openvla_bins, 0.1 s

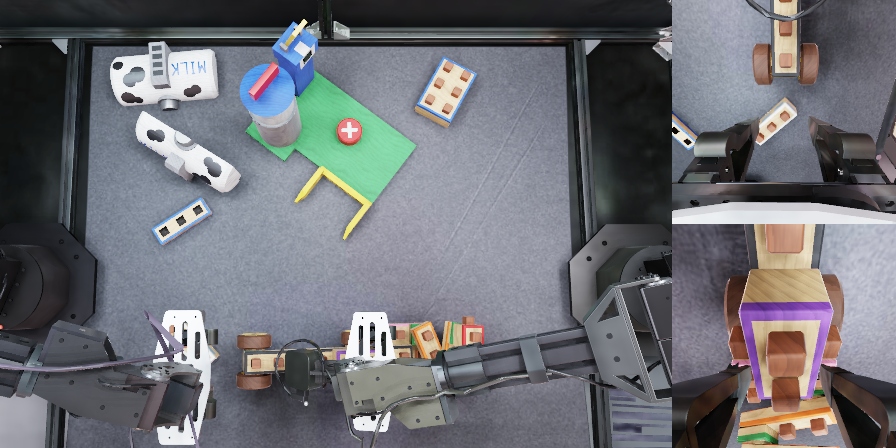R 71 202 769, 20 11 97, -1 -99 11, 50. L -176 194 700, 0 12 99, 1 99 -12, 53. Camera 844, 0 -12 -99

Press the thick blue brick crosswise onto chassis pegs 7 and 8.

128 128 126 128 128 128 241 128 128 127 128 128 129 255
